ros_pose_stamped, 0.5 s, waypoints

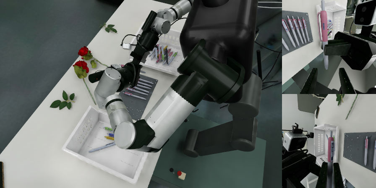R 305 -1 235, 23 79 -57, -2 -59 -81, 10. L 263 34 256, -21 -83 -52, -2 -53 85, 45. Camera 38 609 1007, 19 -52 -84, -94 -35 0
right_pose: {position: {x: 0.3050, y: -0.0009, z: 0.2348}, orientation: {x: -0.885, y: 0.064, z: -0.100, w: 0.451}}
right_gripper: {position: 0.0096}
left_pose: {position: {x: 0.2629, y: 0.0337, z: 0.2563}, orientation: {x: 0.869, y: -0.060, z: -0.090, w: 0.483}}
left_gripper: {position: 0.0447}

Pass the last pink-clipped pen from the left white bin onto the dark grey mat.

right_pose: {position: {x: 0.2778, y: -0.0543, z: 0.0883}, orientation: {x: -0.977, y: 0.043, z: -0.057, w: 0.201}}
right_gripper: {position: 0.0000}
left_pose: {position: {x: 0.2629, y: 0.0386, z: 0.2587}, orientation: {x: 0.869, y: -0.060, z: -0.092, w: 0.482}}
left_gripper: {position: 0.0456}
